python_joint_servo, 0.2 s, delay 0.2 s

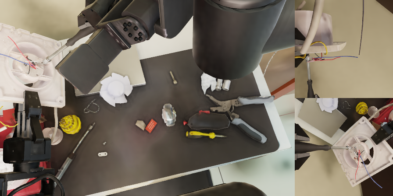R joints -108 -35 92 -131 -26 52 40, 412 55 339, 38 46 -80, 63 51 59, 20. L joints 50 8 2 -146 44 0 -4, 330 211 256, 98 -15 8, -17 -77 62, 11. Camera 153 7 789, 24 -5 -97, -20 -98 0
right.servo_j([-1.883, -0.610, 1.603, -2.294, -0.454, 0.908, 0.703])
right.gripper.move(0.020)
left.servo_j([0.870, 0.140, 0.041, -2.553, 0.765, -0.008, -0.078])
left.gripper.move(0.011)

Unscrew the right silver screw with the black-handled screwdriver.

right.servo_j([-1.940, -0.673, 1.747, -2.375, -0.182, 0.730, 0.649])
right.gripper.move(0.000)
left.gripper.move(0.000)
